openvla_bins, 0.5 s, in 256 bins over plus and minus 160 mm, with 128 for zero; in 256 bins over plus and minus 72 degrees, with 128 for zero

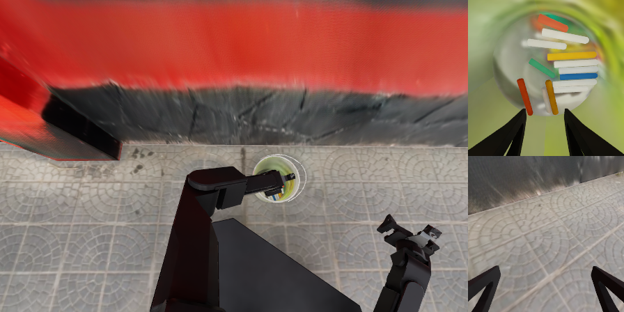R 605 248 662, 53 -45 72, 82 49 -30, 99. L 159 137 876, 2 26 97, 28 93 -25, 43. Base. Camera 950, 2 -31 -95

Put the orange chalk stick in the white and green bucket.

128 128 128 128 128 128 253 133 104 70 139 135 126 111 128 128 128
